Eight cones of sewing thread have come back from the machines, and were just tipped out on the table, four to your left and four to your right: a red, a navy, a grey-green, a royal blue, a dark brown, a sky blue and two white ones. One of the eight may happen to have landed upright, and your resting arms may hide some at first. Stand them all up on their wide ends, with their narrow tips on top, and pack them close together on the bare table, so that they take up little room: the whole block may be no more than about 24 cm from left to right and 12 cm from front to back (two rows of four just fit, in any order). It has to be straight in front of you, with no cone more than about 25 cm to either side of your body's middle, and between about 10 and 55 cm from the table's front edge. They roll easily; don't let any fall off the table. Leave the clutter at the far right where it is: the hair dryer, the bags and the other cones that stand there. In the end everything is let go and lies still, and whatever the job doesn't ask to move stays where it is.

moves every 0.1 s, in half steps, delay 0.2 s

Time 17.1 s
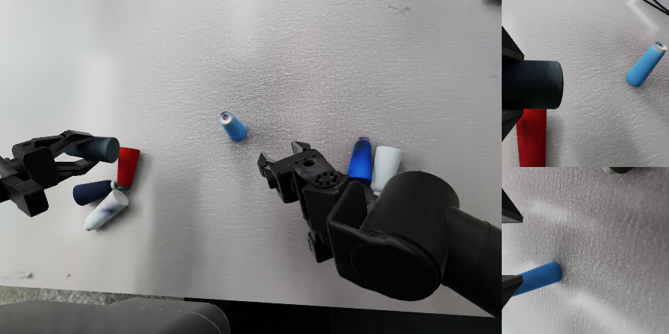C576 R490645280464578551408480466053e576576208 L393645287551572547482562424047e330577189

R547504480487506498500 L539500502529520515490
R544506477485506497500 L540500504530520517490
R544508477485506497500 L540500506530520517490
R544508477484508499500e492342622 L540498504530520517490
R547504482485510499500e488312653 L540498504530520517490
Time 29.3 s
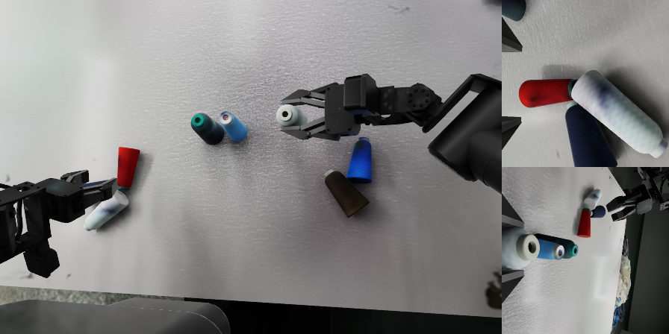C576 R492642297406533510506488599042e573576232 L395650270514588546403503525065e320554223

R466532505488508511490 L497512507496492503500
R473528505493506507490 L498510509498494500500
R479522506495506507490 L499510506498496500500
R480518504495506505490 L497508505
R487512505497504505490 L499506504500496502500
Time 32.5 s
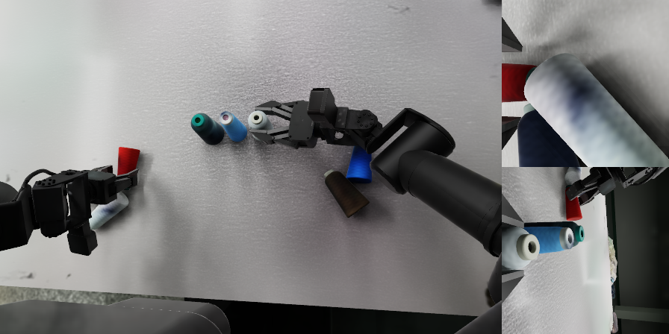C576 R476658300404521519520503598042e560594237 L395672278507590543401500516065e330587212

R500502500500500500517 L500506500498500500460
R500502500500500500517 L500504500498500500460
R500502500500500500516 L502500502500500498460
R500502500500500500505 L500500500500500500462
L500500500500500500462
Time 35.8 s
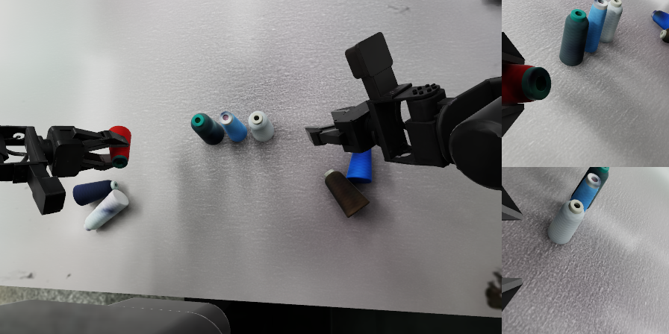C576 R510646292445579526577536553058e581554222 L409646285557580518448552432039e326579212

R533500500480518483500 L519502513483474475490
R533500500481518485500 L521502512483474475490
R531500500481516485500 L521500512483474475490
R533502500480516483500 L521500512483474475490
R531502500480516483500 L519502513483474475490
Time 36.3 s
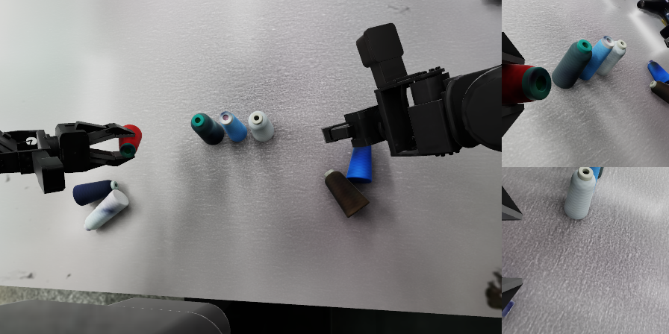C576 R518648291460590517589533533058e581555225 L414646288569569521478549415039e330587208

R533502500481518485500 L519502513483474475490
R530502498481518485500 L516502511483474475490
R530502498480516483500 L516500511483474475490
R524504497478516484500 L514500509483474475490
R522504498479518486500 L512500508483474475490
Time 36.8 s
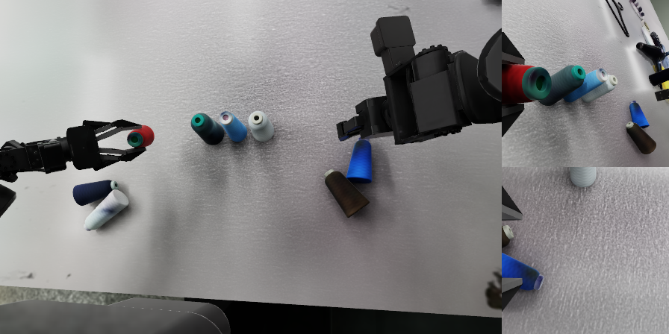C576 R526649289475597504596524512058e579558230 L419646291578556529509536407039e337595202

R518502498479516486500e489506529 L509500506483474475490
R516502499478516484500e490504531 L507500505483474475490
R513504502480516483500 L514510509483476475490
R510510498480518483500 L521522514483476475490
R505514497484514489500 L528530517488480480490
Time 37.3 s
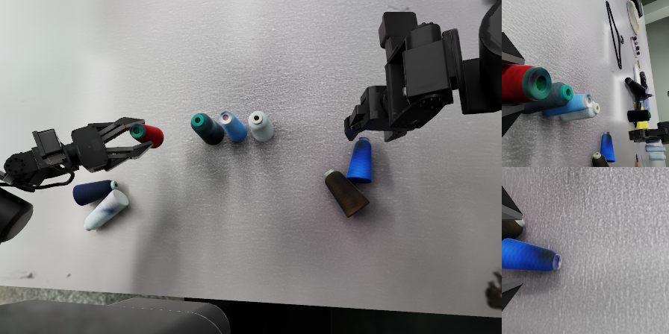C576 R531650288488598487599511494058e577562237 L423646294581542540536517408039e344601196

R502514498491508494500 L530530517491488487490
R504510497493504495500 L525524515494492491490e523522512
R501508496495504495500 L519518513496494493490
R502508498495504497500 L516516509497496495490
R500504498 L514510507497496496490
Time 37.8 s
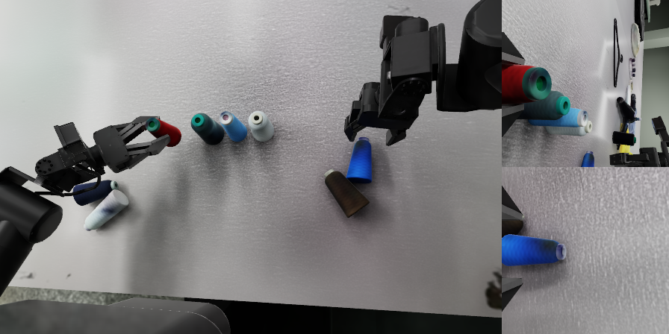C576 R532653287494597477599502484058e575565241 L428652297581536547550503413039e353608195

R502504498 L511508506
R502504498 L509508504
R501504496 L507508505
R499504496 L507506507
R499504496 L507506505
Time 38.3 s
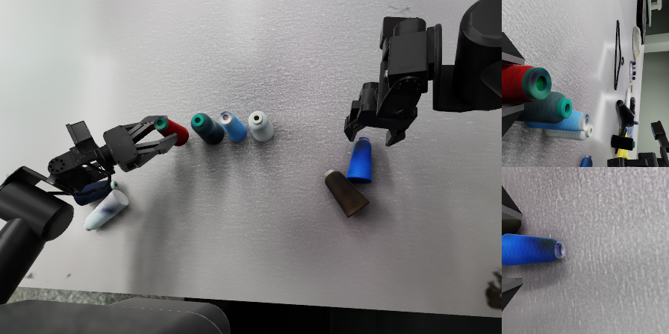C576 R532654287495597476598501482058e574565242 L431655299580535548551500414039e356610196

R500504498498500498500 L509504504
R500504498 L507502503
L505500503
Re501490504
Re501490504
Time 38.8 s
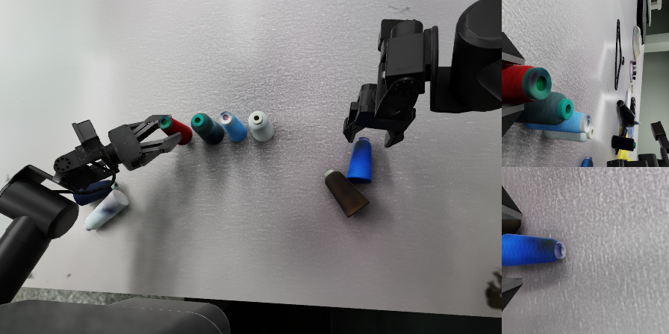C576 R532655287495597475598500482058e574566242 L432657299580535548551500414039e357611197

R502496502
hold
hold
hold
hold
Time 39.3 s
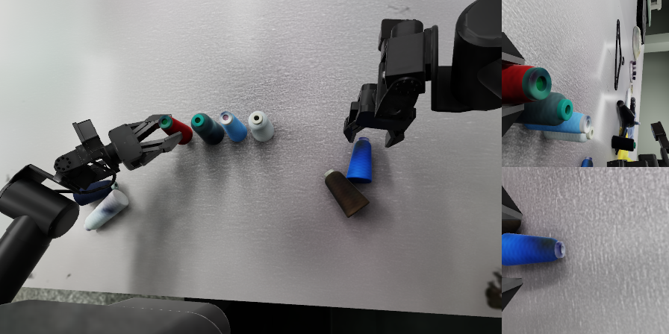C576 R532655287496597475598500482058e574565243 L433657300580535548551500414039e357611197

hold
hold
hold
R499528494 L507510505
R497554486500502500500 L514520509
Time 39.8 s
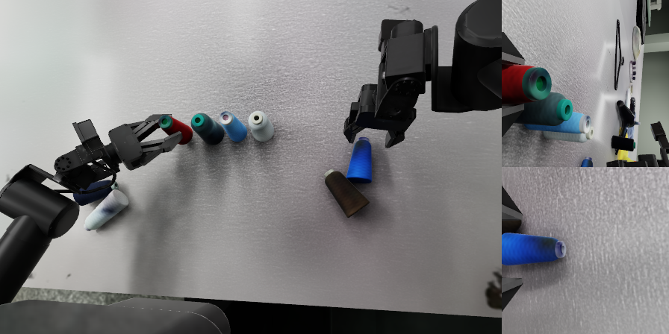C576 R532655287496597475598500482058e574565243 L433657300580535548551500414039e357611198

R499544484 L511516506
R499538486 L505510503
R498540490 L502510502
R497542486 L502512502
R500528490 L502508502
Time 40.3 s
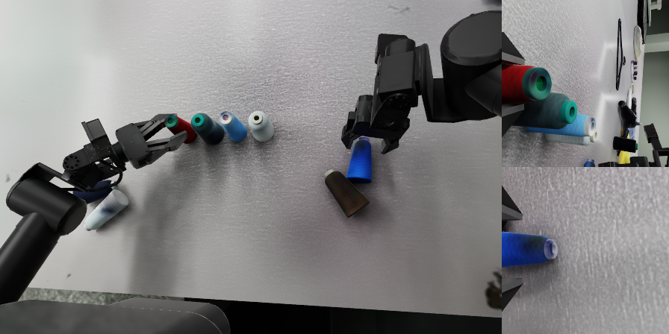C576 R531664285495597476598500481058e573567243 L435660301580535548551500414039e359613199

R500522492 L502506502
R499522494
R498522492 L500504500
R499518494
R501514494
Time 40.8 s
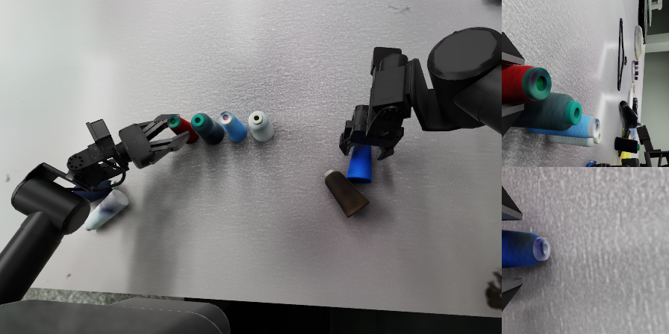C576 R531670283495597476598500481058e572570244 L435661301580535548552500414039e360613200

R499512494 L502502500
R501512496
R499514496
R501512496
R499508494500500500460 L500500500500500498518
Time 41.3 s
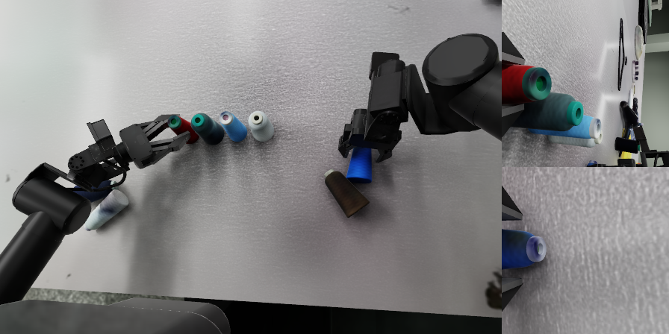C576 R531673283495597476598500481058e571571244 L435662301580535548552500414039e360614200

R499506496500500500460 L500500500500500498518
R499504496500500500460 L500502500500500500516
R502502498500500500461 L500502500500500500505
R502502498500500500461
R502502498500500498461
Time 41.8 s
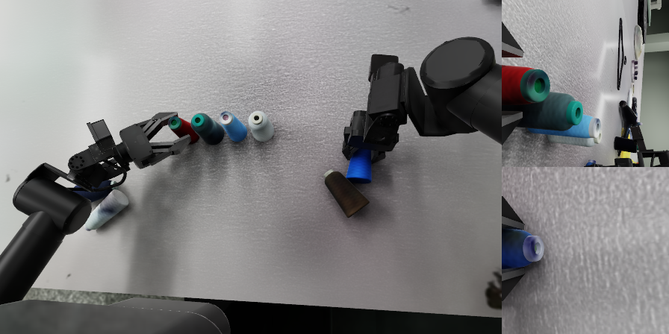C576 R531674283495597476598500481039e571572244 L435662301581534548551500414055e361614200

hold
hold
hold
hold
R502490498 L493488495
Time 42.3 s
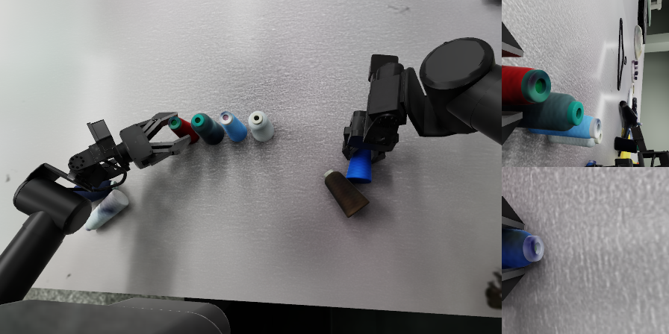C576 R531674283495597476598500481039e571571244 L435662301581534548551500414055e360613200

R502478498 L484476491
R498448500 L463450479
R497422507504498501490 L449428469498498502500
R492402512519494504490 L442430463497498507500
R485394509530492506490 L443442460496498509500
R474412505536490507490 L449470461496498509505
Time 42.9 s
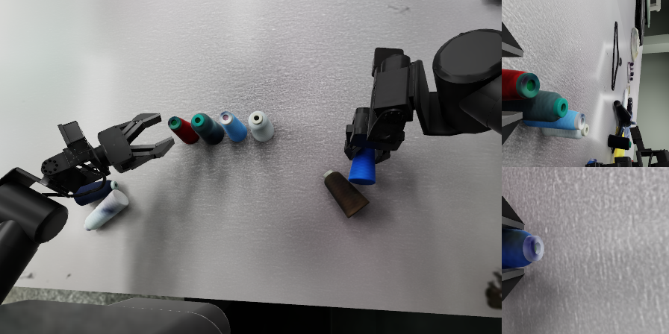C576 R531663281496597477598500482039e574567240 L428651297580535549552499415055e353607194

R468434504538488507490 L458490463496496509505
R457462498536488507490 L455504458494496509500
R452482495536488507490 L452506452493498507500
R442494487534488508490 L447508449493498507500
R440498483532488508490 L445508448496496509500
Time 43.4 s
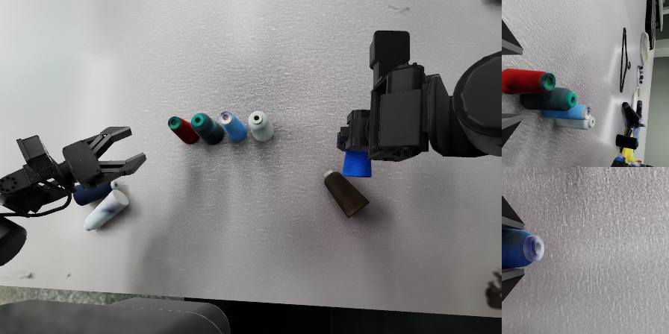C576 R524647283491599509599510493039e581555226 L416645287576542549554499416059e345596184

R456500484520492506490 L462506463497498507500
R456500484517492505490 L462508463495498505500
R447498492527490505490 L453506456495498507500
R454500485520492506490 L462506465495498505500
R454502483518494507490 L462506463497498505500
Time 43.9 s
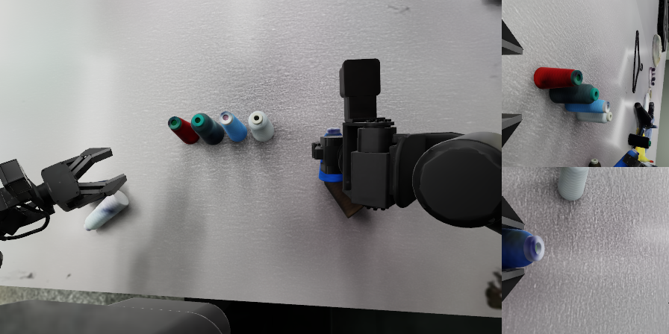C576 R512646282485593533599514505040e582554221 L405647277573548549556499417060e342586175

R447500492528492507490 L453504456497498507500
R454502483518492507490 L460510463495498507500
R455504480518492507490 L460508463495498507500
R445498492528490507490 L452506454495498507500
R456504482517494505490 L460508463495496505500
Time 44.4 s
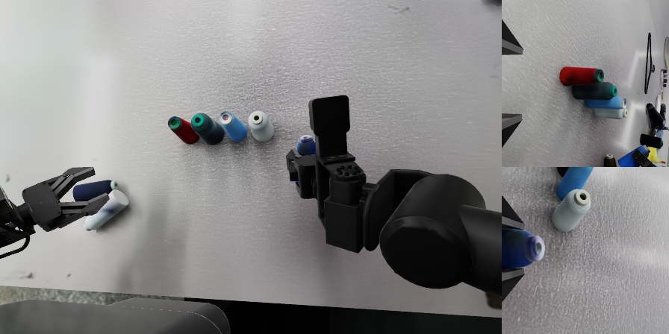C576 R501646280478583551597516515040e581558221 L396648268570552548557499418060e343577168

R458504484517494505490 L458508463495496505500
R449500492527492505490 L452506454495498507500
R459504488517494505490 L460508463495498507500
R458506486518494507490e484538524 L460506463497498507500
R450500494530492506490e477550529 L453506456497498507500
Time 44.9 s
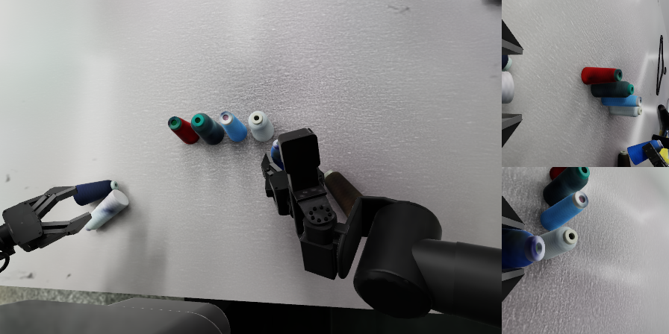C576 R489646278470569566595516526040e579567223 L386649258567557548559499419060e345570161

R457504490519492504490 L460508463495496505500
R462504491521492504490 L463506467495498505500
R456498494532490506490 L455504460495498507500
R453504489532490506490 L453508458494496509500
R462504491534490506490 L460506463494496509500
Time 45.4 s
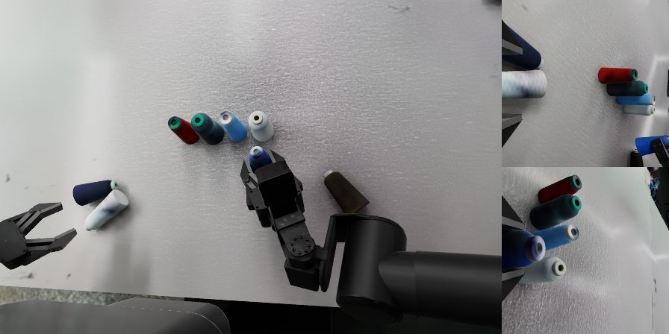C576 R478645277462551577592513537040e574578228 L376650249564561547560499420060e348565157

R464512503534490508490 L472508473494498509500
R468526512534490506490 L478512480494498509500
R472532524527492505490 L490512492495498505500
R481532528517496503490 L500510498496498503500
R485526525511498502490 L504508501
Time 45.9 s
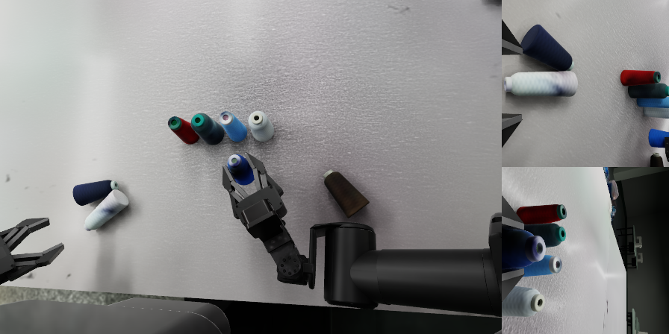C576 R468648277452523584587505549040e565591230 L369653242558568546562500422060e350560155

R486518521509498502490 L505508503500500502500
R489514518509498502490 L503506504
R493510514506498501490 L503504504
R494508511 L500504502498500502500
R494504511 L500504502
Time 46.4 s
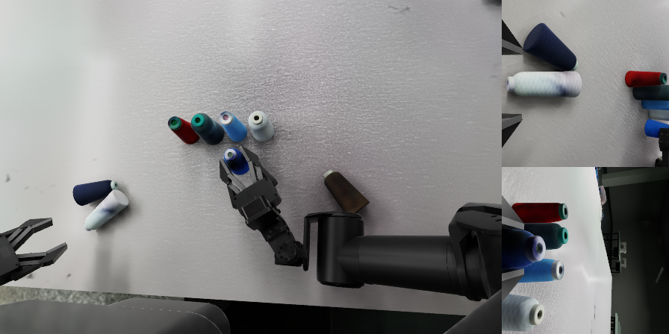C576 R465654282449515585586501551040e559598233 L369655242556569546563500422060e350561155

R494504511 L503502504
R494504511 L502504502
R496504511 L502504502
R496502511 L502502502
R498500509 L502502502
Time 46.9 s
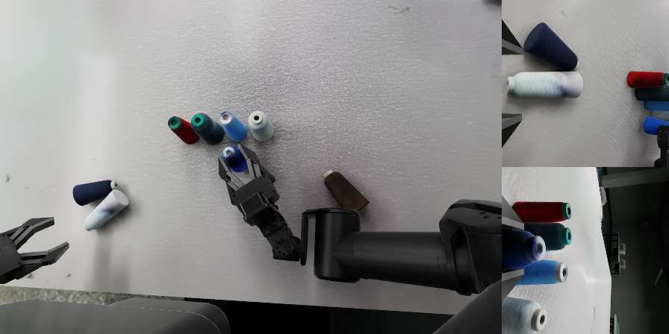C576 R464656284449515585586501552040e557600233 L369655242556570545563500423060e350561155

R497498507
R499498506
R499496504
R499496504
R499496504
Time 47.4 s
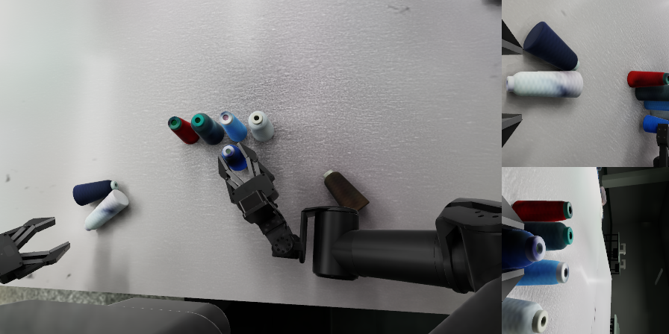C576 R463656285449515585586501552040e556600234 L370656243556570545563500422060e350562155

R499496504
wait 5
R496510509 L512524510
R491520516 L522546520
R494516511 L519534515
R499514504 L517528513
R500514500 L517532513
R498514498 L517532515
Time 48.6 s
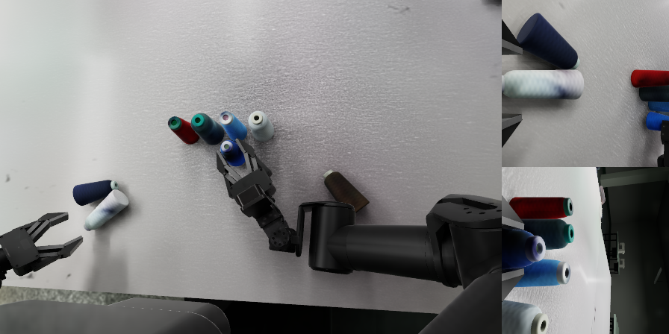C576 R462658287449514585586501551040e553602235 L373662245556570545563500422060e348567158

R500510498 L512522510
R500508498 L509518506
R500508498 L507518507
R500508498 L507518507
R502506498 L505514505
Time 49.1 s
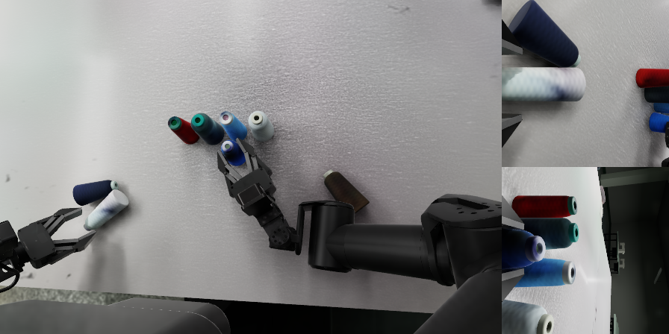C576 R462660288449514585586501551040e552603235 L377668248556570545563500422060e348572160

R502506498 L505510503
R500506498 L502510502
R500504498 L502510502
R499504496 L503510504
R501504496 L503508504
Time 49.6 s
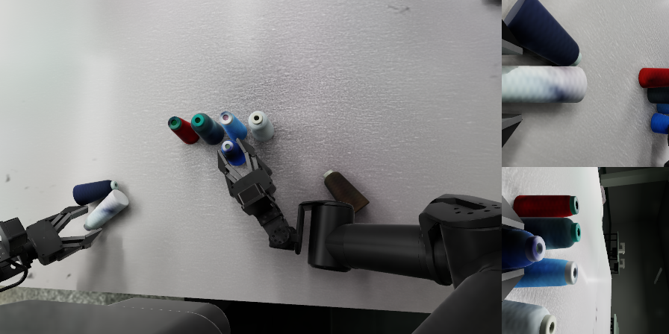C576 R462661288449514585586501551040e552603235 L378671249556570545563500422060e348575162

R501504496500500500518 L502504502500500500460
R500502498502500500518 L500504500500500500460
R500502500502500500516 L500502498500500500460
R502502500500500500505 L498502498500500500464
L498502498500500500464
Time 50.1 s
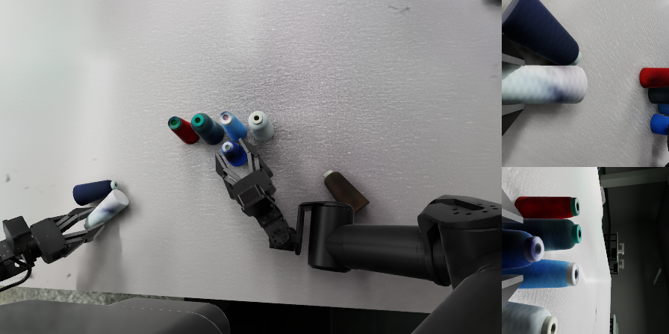C576 R461661288449513585586501552054e551604234 L379672250556569545563500422037e348576162

L498502498500500500464
hold
hold
R503488493 L500490498
R507476486 L500478498
R520450469498500498500 L500446500
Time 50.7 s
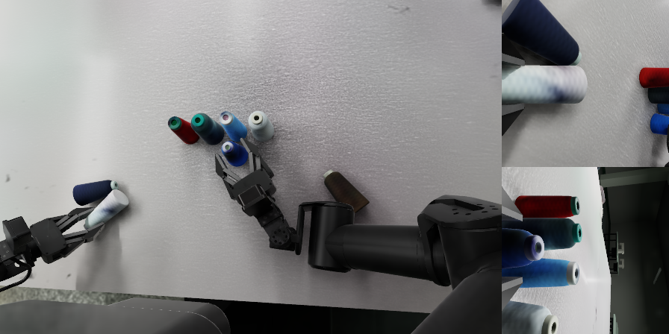C576 R462661287449513585586501551056e552603234 L379672250556569545563500422037e348576162

R530428457495500497500 L502422502502502502490
R530428457491500494500 L505402503510512508490
R528438464486500491500 L507394503517520513490
R520460480484500491511 L509412504522526518490
R515480493484500491511 L509436504522526518490
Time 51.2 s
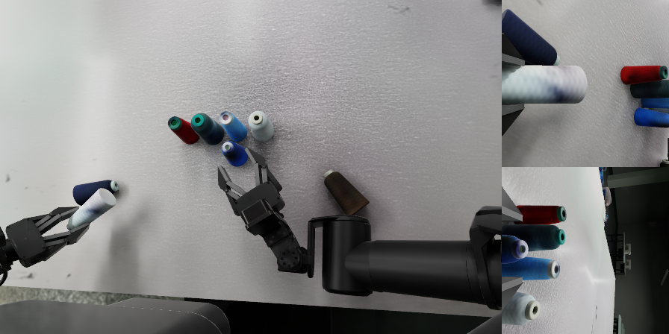C576 R467648278449520584586500552056e563593231 L379656250556570545559505419037e348566158

R512494498484498489508 L513464506522526518490
R514496499484498489500 L518482507522526518490
R516496501484500489500 L522490510522528518490
R518498500484500489500 L527492511522528518490
R520498500484498489500 L531492514522528516490
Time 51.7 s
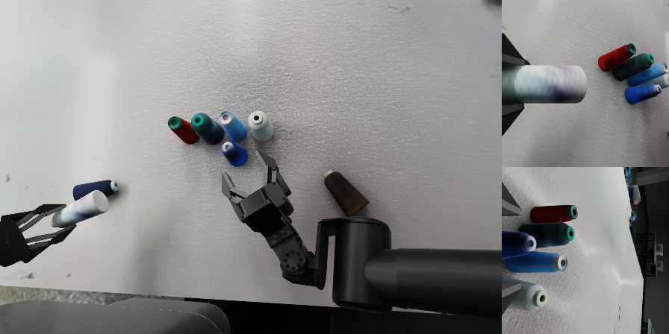C576 R472646276452538579585500552067e571582229 L382645251554571545535530411037e348559156

R524498499484498489500 L534492516522528516490
R527496501486500489500 L538492517522526516490
R527496501486500489500 L540490517522526516490
R527496501486498489500 L544490518524528516490
R529496502486498489500 L544490518524528516490
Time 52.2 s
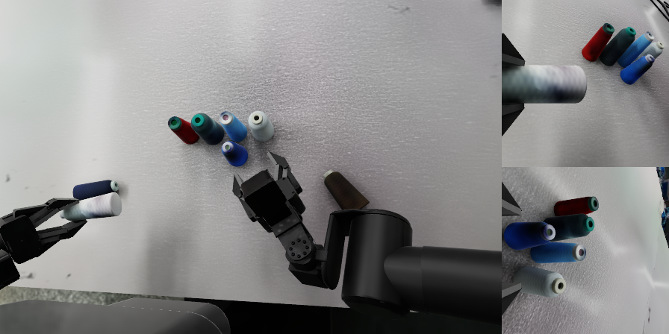C576 R478647275456555571585500553067e576573228 L388645254553572546507550414037e345562159

R529496504486500489500 L544490518522528516490
R529496504486500489500 L544490518522528516490
R527496503486498489500 L545490520524528516490
R527496503486498489500 L544490518522528516490
R527496505486500489500 L542490518522528516490
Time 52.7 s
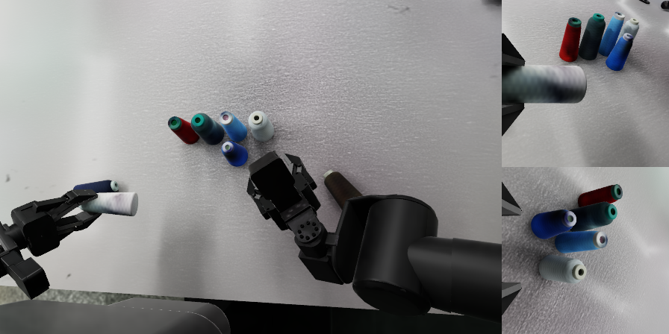C576 R485648273462570560585500553067e579565225 L398644258552572547477564427037e342566163

R529496504486500489500 L542490518522528518490
R529496504486498491500 L544492518522528516490
R529496504487498488500 L546490517522528516490
R530496506487500488500 L544490516522528516490
R528496507486500489500 L544490516524528516490
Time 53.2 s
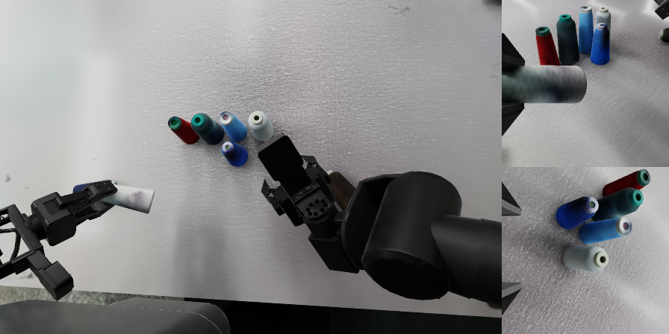C576 R492648272469582548584500554067e580560224 L407643263551572547450570449037e338571171

R530496506486498489500 L544492516522528516490
R530496508487498488500 L544492516522528516490
R530498506487500488500 L544490518522528516490
R532498506485500487500 L544490516522528516490
R529498504486498489500 L544490516522528518490
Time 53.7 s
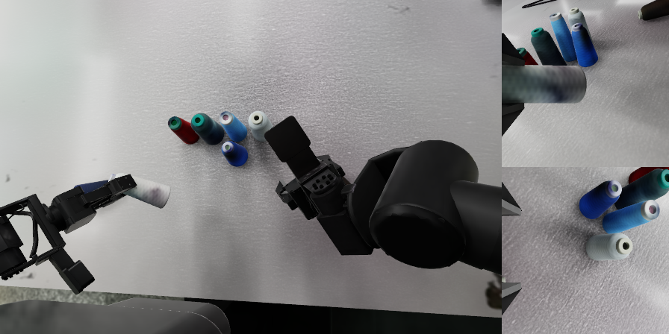C576 R500649270477591534584500555067e581557225 L416643267551571549429567477037e334578180

R530498508487498488500 L544490516522528518490
R530500506486500489500 L544490516522528516490
R530498506486500489500 L542490516522528516490
R528498507485498487500 L540490517522528516490
R526498507485498487500 L538490517524528518490
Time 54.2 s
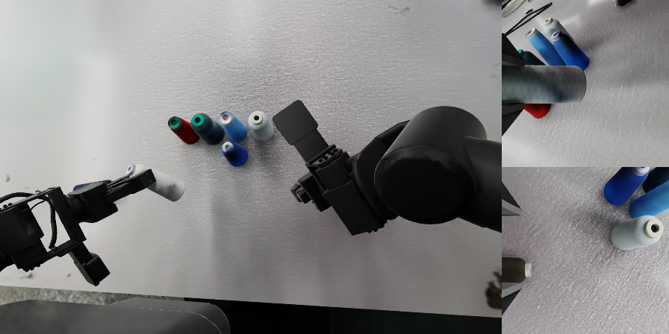C576 R507649269487597519583500556067e580557230 L426642271551570550417555507037e333586192

R524500507486498489500 L534492516524528518490
R524500506486500489500 L533492512522528516490
R519498504486500489500 L529490511522528516490
R517498505486498489500 L527490511522528518490
R515500503485498487500 L522492510522528518490
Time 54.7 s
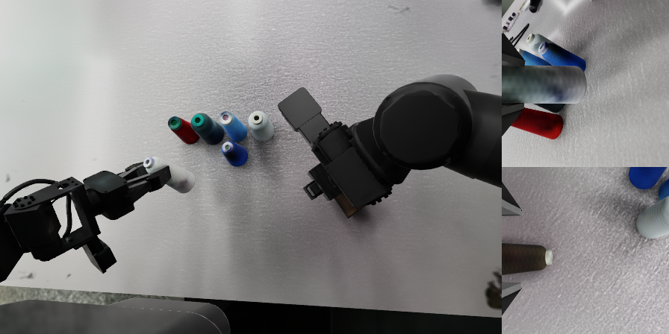C576 R513649268497600503583500556067e577558237 L433641274551569551415536537037e335593203

R513502504483498487500 L520492508522528516490
R511506502484498489500e478498545 L525502511522528516490
R511508504486500489500e478498545 L528512517522528518490
R509510502488500490500 L531522520517520513490
R504514501493498493500 L529526521509514506490
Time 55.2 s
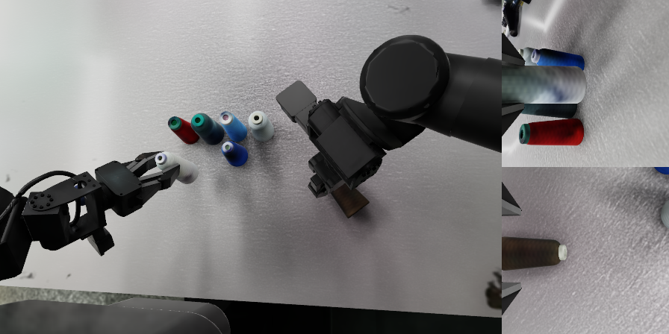C576 R516650268507599488582501557067e573560246 L438642277552568551423512562037e338598213

R504512499495498495500 L525524515505510505490
R504508499 L519518515505506505490
R504508499495500497500 L516514511505506503490
R502506498 L512512508502504502490
R502506498 L509508506
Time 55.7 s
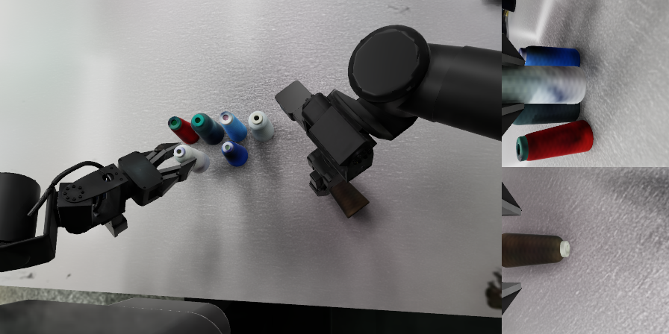C576 R517653268512598482582500557067e570561251 L444648282553568551430501571037e343603219

R502504498 L509506504
R502504500 L509506504
R500504500 L509506504
L509504504502502500490
R500504498 L507504505
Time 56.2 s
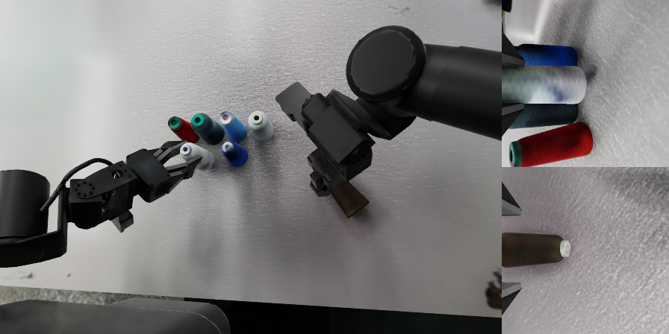C576 R518654268513597481582500557067e570561252 L445650283553568551430501571037e345604220

L507504503
L504500501
L504498499
L504496499
L504496499
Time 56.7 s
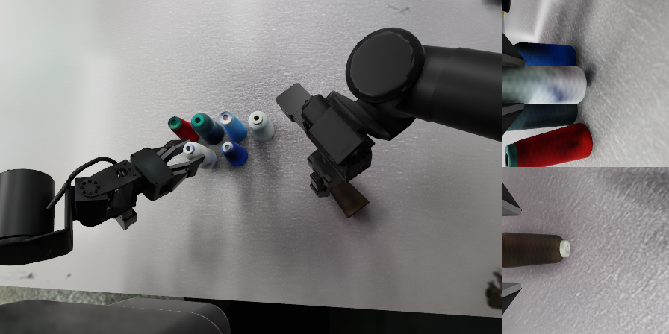C576 R518654268513597481582500557067e570562252 L446651284553567551430500572037e346605221

L502498502
L502498500
hold
R503528495500498500500 L507510507
R506554489500496500500 L513520512
R504540487 L510516510
R502532489 L505512505
R503536495 L503512504
R502538491 L500512502
R501526494 L500508502
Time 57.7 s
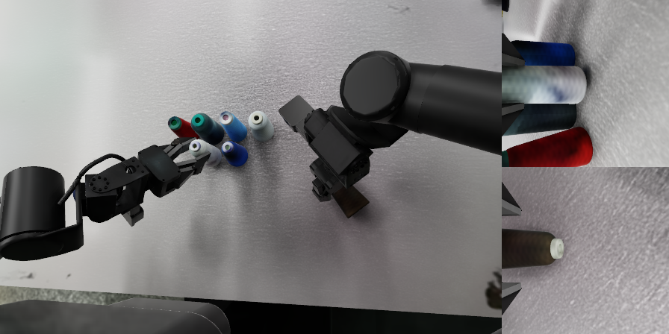C576 R519664266513597482581500559067e569565252 L448654286553567551430500572037e348607222

R503520493 L500506502
R503520495 L500504502
R503518495 L502504500
R501514496 L500504502
R502512498
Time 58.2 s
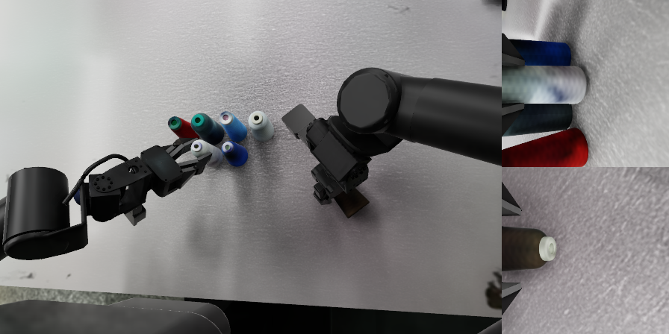C576 R519670265513597482581500559067e568568252 L448656286553567551430500572037e348607222

R500510498 L500502502
R500510498
R502510498
R502508498
R502504498500500498460 L500502500500500500519
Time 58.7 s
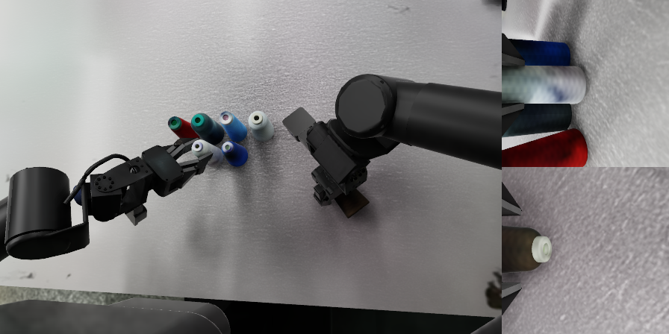C576 R520673264513597482581500559067e567570252 L448656286553567551430500572037e349607222

R500502498500498500460 L500502500500500500519
R500502500500500500460 L500502500500500500517
R500500500500500500460 L500502500500500500505
R500500500500500500460
R500500500500500500460
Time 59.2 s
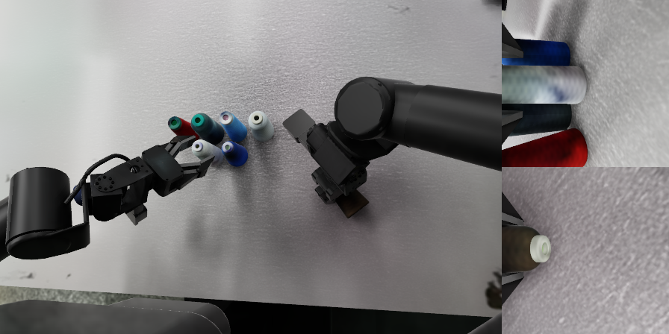C576 R520674264513597482581500559046e567570252 L448656286553567551430500572054e348607222

R500488500 L493488493
R500478500 L487476488
R501448504 L471448475500496498500
R502422508 L458428463499492494500
R498404513512498508490 L456430464497484484500
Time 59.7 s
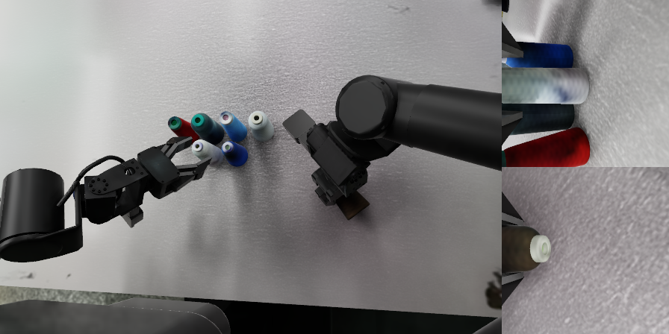C576 R520671263513597480581501559046e568568251 L447653284554567551430501572054e346605220

R494396511519498513490 L459440469493476477500
R494414509519498515490 L467470476489472476510
R490436512520498517490 L475492485489472476510
R489464508520498517490 L475506487487472476507
R485482509522500516490 L473510489486472478500
